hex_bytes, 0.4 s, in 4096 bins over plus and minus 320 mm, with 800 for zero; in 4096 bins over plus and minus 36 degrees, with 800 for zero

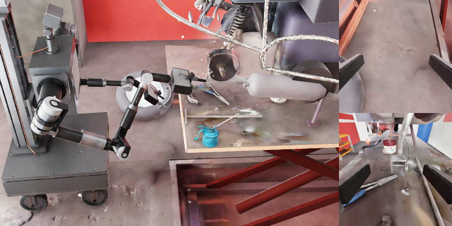R 172 1167 1690, 97 23 6, 6 0 -100, 66. L -40 1692 2247, 71 69 10, 13 2 -99, 82. Base. Camera 1297, 0 62 78, 100 0 0

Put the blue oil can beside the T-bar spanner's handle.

8218097977F97FB7FC000800800800800800800000800800800
